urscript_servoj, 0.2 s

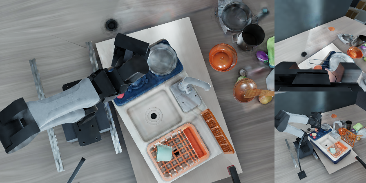R joints 12 50 19 -16 -30 -29, 202 110 136, 48 61 -63, 79 -61 1, 48. Camera 126 -181 1525, 4 13 -99, 95 -30 0
servoj([0.2057, 0.8680, 0.3235, -0.2745, -0.5195, -0.5011])
rq_move(89)

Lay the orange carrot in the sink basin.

servoj([0.2329, 0.9026, 0.3120, -0.2344, -0.4873, -0.4643])
rq_move(91)
